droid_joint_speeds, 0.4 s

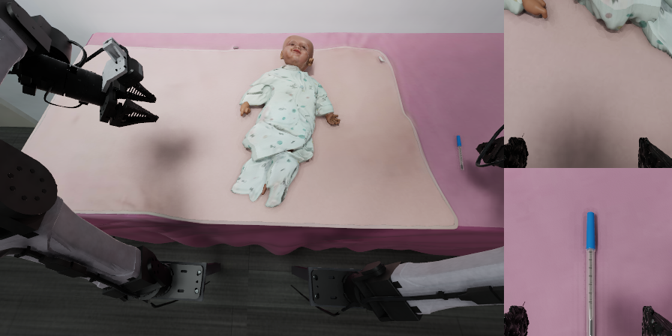R joints -58 115 82 -23 -29 -33, 332 -607 97, 66 -16 -73, -27 -96 -3, 59. L joints 22 109 100 -85 44 95, 360 253 202, 21 -66 -72, -95 -32 1, 59. Camera 56 6 561, 41 3 -91, 4 -100 -1

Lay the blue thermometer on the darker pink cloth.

[0.00, -0.01, -0.01, 0.02, -0.01, 0.01, 0.36, 0.00, 0.00, 0.00, 0.00, 0.00, 0.00, 0.37]
